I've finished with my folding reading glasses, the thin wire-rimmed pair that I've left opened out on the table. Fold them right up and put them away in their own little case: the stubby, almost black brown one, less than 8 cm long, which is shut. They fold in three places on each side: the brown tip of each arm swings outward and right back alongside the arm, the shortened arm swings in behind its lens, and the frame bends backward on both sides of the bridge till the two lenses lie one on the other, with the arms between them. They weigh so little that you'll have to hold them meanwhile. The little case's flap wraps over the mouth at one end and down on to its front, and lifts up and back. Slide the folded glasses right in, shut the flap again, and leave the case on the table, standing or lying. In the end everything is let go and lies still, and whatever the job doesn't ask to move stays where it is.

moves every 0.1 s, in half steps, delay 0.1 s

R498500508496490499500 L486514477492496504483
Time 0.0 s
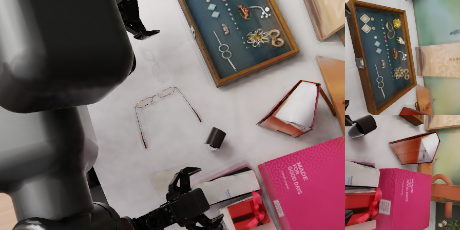C579 R523757256573559535542502409108e408692206 L492755367581557514515504401107e367694341

R496500513492482498500 L473526452485492508483
R495498517489478494500e538492434 L466534437480490510487e486480498
R496498511495488496500e533490441 L479520460487494507500e489486528
R494498513494486498500 L479522460489496507483
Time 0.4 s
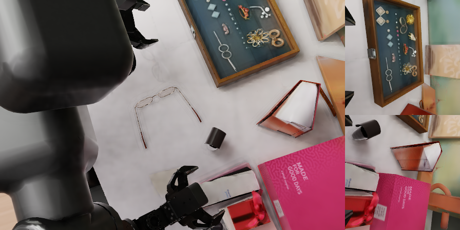C579 R522757258570559539551496414108e412691199 L487759359577562513520495402091e366692339

R493500517490480497500 L472528449486492510484
R494498519489476494500 L466536437482490511488e491488501
R496498511494486498500 L479522460487494507500e493492529
R496498511494488498500 L477524459489496507483
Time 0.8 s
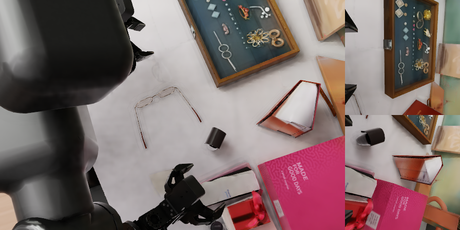C579 R521757261566560545562490422108e417690192 L483764350573568511527488404075e365690340

R495498515493482496500 L472526449485492508483
R495498517491478495500 L464534436480490510488e496492501
R497498510494486498500 L479522462489494507500e497498530
R498498512494486498500 L479522460489496507483
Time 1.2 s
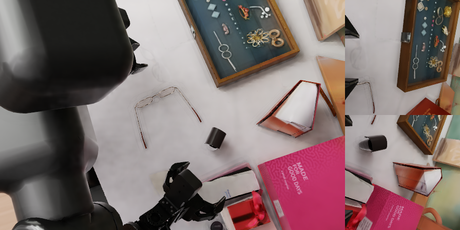C579 R520757263562561549570485430108e421690188 L477769341568572509533480408059e364689340

R495498515491482495500 L477526448485492508483
R495498517489478494500 L466534437480490510488e500500500
R496498511494486498500 L477522461487494507500e500502525
R498496512495486496500 L478522464489496507483
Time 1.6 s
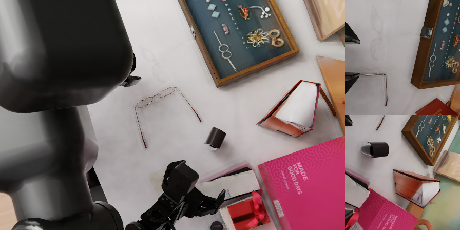C579 R519757266557563553577480440108e426689184 L472775331564577505539472412043e363688341

R495498515493482496500 L478526451485492508483
R495498517490478497500 L467534437482490511488e504506495
R498498512494488498500 L477520461489494507500e504508520
R497496516493482496500 L493508487
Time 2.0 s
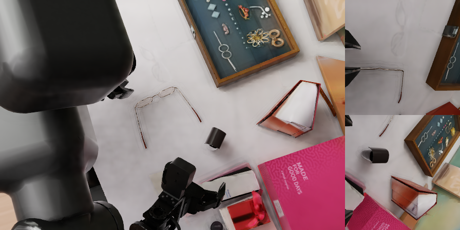C579 R518757268552565556584476451108e432689180 L467780322559581500546467418026e364689341

R491498522487472494500
R492496525485466493500
R492496527485466493500 Le505508529
R494496525486468491500 Le506510533
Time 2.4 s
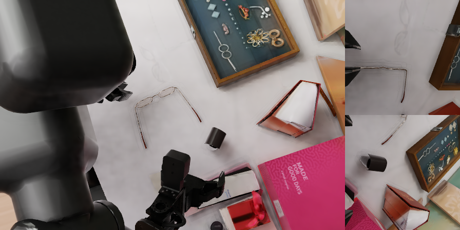C579 R516757272543568559590469470108e441689177 L467780321559581500546466418026e364690343

R493494527486468491500
R492496527485466493500
R493494527485466493500
R499496516491482495500
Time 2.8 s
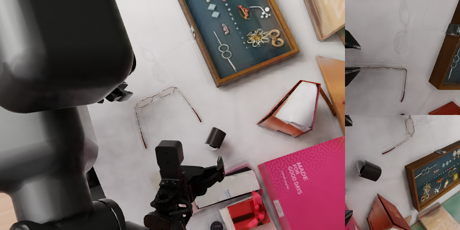C579 R514756277532573561593463496108e453689174 L467780321559581500546466418026e365690346

R499496516493484496500 Le507506525
R493498517493480496500 Le507506525
R497496516492480493500
R499498510495488496500
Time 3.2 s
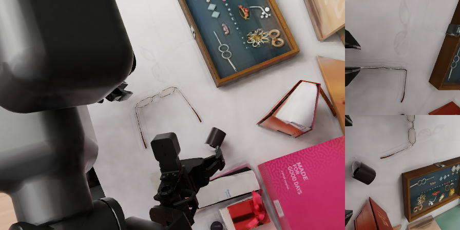C579 R512756280526576560591461511108e460689174 L467780321559581500546466418026e365691349

R499498510496488499500
R496500511492484498500
R498498512491482495500
R498498512493486496500
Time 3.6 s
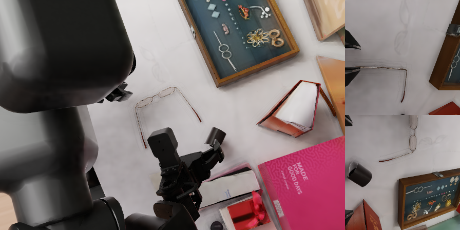C579 R511756282520578559589460522108e465690175 L467780321559581500546466418026e365691349

R502498507497492497500
Le503502511
Le503502511
hold
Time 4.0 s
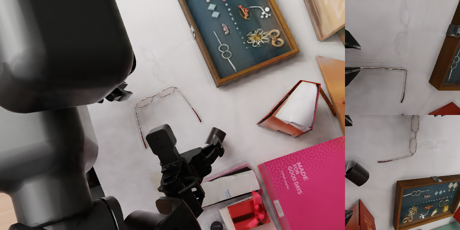C579 R512755283519579558587459527108e467691175 L467780321559581500546466418026e366691350

hold
hold
L517514486500498500500
L529526476
L534528473500496500500
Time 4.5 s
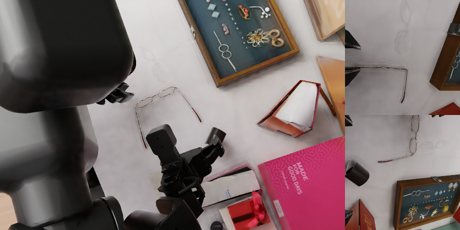C579 R512755283519579558587459527108e467691175 L469782320559581500546466418026e367693349

L519516487
L516514490e518522508
L514518494e522524516
L519518493
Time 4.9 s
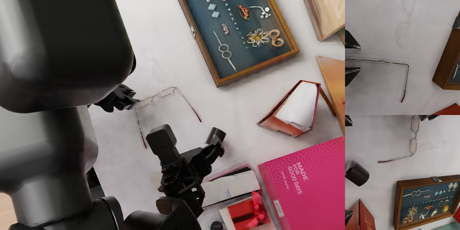C579 R512755283519579558587459527108e467691175 L473786317559581501548466419026e371698346

L514514494
L511512497
L509510499
L509510499e515514517
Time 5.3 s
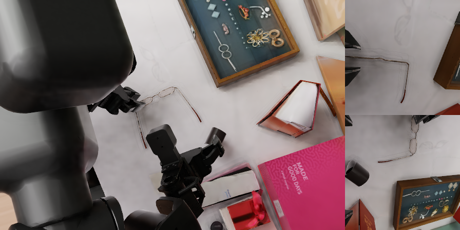C579 R512755283519579558587459527108e467691175 L476789316559581501548467419026e374702347

L508512501e516514522
L510512501
L506506500
hold
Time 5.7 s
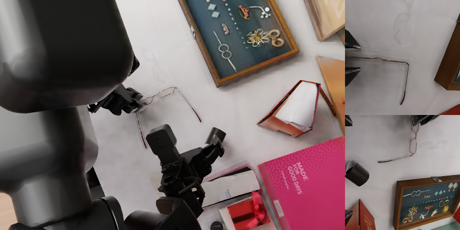C579 R512755283519579558587459527108e467691175 L477791316559581501548467419026e377704349

hold
hold
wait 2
L500500500500500500473
L500500500500500500473
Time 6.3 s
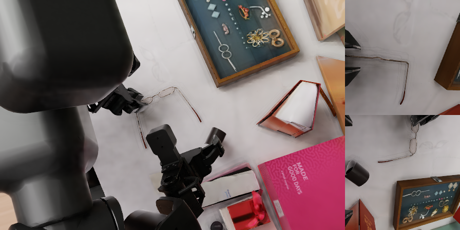C579 R512755283519579558587459527108e467691175 L477791316559581501548466419021e377704349

L499500502500500500484
hold
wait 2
L502470501
L502440501
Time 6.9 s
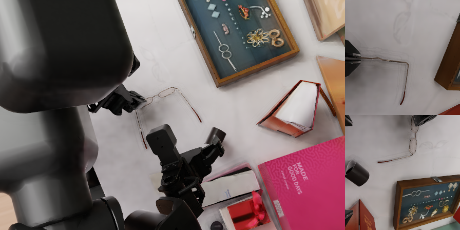C579 R512755283519579558587459527108e467691175 L477790316559581501548467419003e376704349

L503424499
L499452497
L511456499501506498497
L520446502503514499497
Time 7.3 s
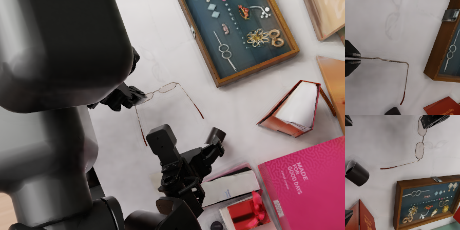C579 R512755283519579558587459527108e467691175 L478779316559581501547467418003e374701352

L529450503504526495497
L527466507506534494497
L523476507508536494497
L527476507508536494497
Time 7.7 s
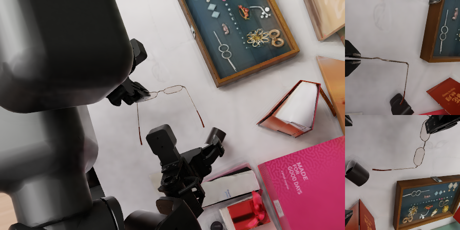C579 R512755283519579558587459527108e467691175 L481772316559580492529469409003e378702362

L528476505508536494497
L531476508508536494497
L530476505508538494497
L534476506509538492497
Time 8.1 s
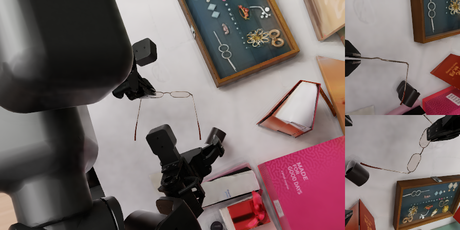C579 R512755283519579558587459527108e467691175 L485768317557580480503474404003e386704373

L534476506509536492497
L534478506508536494497
L530478503508538494497
L532476506508538494497
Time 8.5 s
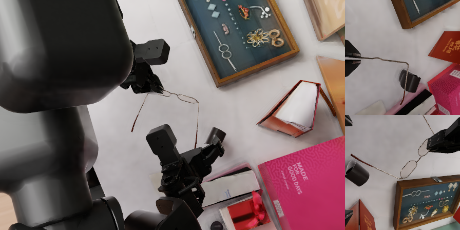C579 R512755283519579558587459527108e467691175 L490765318553580470477480405003e397705383

L530476503508536494497
L532476504508536494497
L530478503508538494497
L534478506508538494497
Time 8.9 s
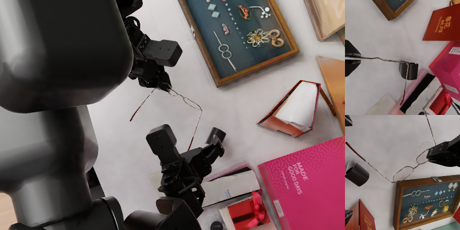C579 R512755283519579558587459527108e467691175 L495761318545580461451485414003e410705391

R496500511 L530480505508536494497
R492500525 L529482507508536494497
R490500532 L528482505508538494497
R492498533 L529482507510538495497
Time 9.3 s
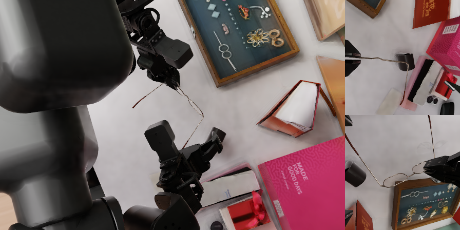C579 R510756286519579558587459528108e467694177 L500757319536581454430491429003e423701398

R493498529 L525482506509534497497
R495498523 L522486505508528496497
R496500520 L518488504506522495497
R498500512 L510494501503514499497
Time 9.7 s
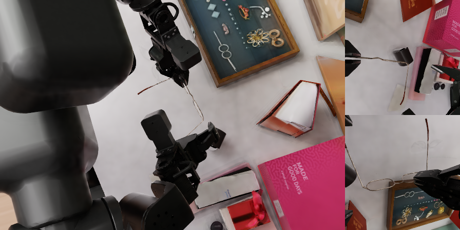C579 R509755291519579558587459528108e467699182 L504754320528583451416497447003e434696403

R499500510 L510494501503512499497
R498500512 L510494503503514499497
R496498513 L512492502503516497497
R496498513 L511494504505518497497
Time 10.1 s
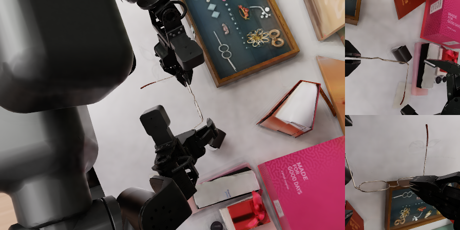C579 R508756294519579558587459528108e467701184 L506753320524583450411498455003e438693404

R498500512 L508494501504514499497
R500500506 L506496502
hold
hold
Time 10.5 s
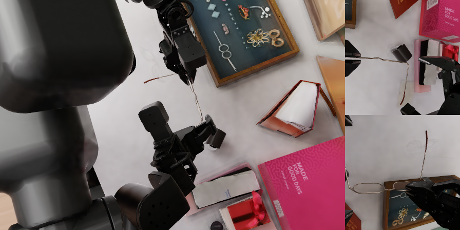C579 R508755295518579558587459528108e467703186 L508752321521584450408500462003e442691405

hold
R506518514
R510538528499500502500
R511548537
R511546537
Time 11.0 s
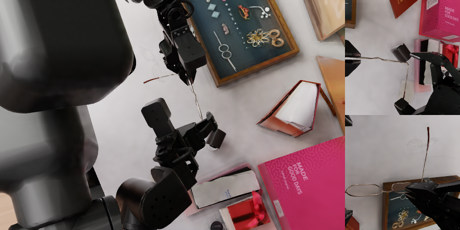C579 R509761299518580558587460528108e467705188 L508752321520584450407500462003e442691405

R511528504
R514508469
R520498450
R520496452
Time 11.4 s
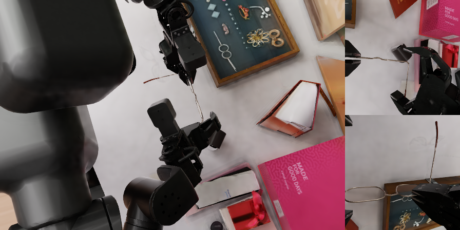C579 R511765298518579558587460528108e468705189 L508752321520584450407500462003e442691405

R526488458499500502486
R531482462499500502486
R538474480501500498471
R535474494499500497479
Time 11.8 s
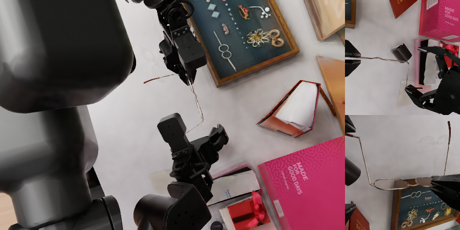C579 R517763290517580558588461528094e470700184 L508752321520584450407500462003e442691405

R517478518500500500473
R504484535501502498483
R483494547500500506485
R472500548500498515493
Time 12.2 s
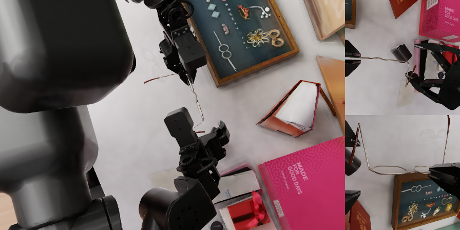C579 R519760293517581557588462528063e472703187 L508752321520584450407500462003e442691405

R478500543502498521489
R482500538502498526492
R492498531505498531485
R496496526507498536489
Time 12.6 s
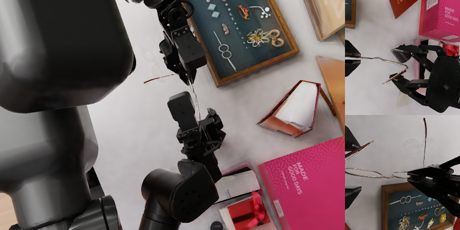C579 R513760301501582557593478530051e474708194 L508752321520584450407500462003e442691405

R505492516510500535483
R507488511514500534488
R506484502516504524485
R508480494515510513491
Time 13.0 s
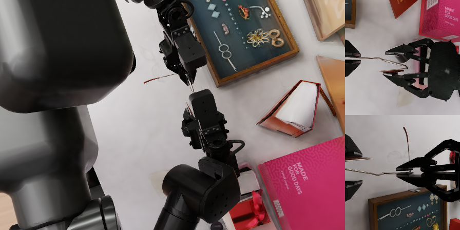C579 R512759304480574564595499530032e475711198 L508752321520584450407500462003e442691405

R499480491517512507489
R499478491515514505493
R496488492510510503477
R499496497504504501480
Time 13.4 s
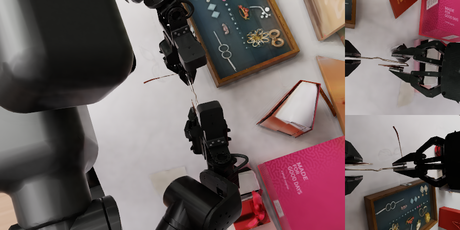C579 R513755303482567572597502523016e470710196 L508752321520584450407500462003e442691405

R498500499500500500490
R500500500500500500494
R502500501500500500494
R502500501500500500494
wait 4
L500500500500500500527
L500500500498500499527
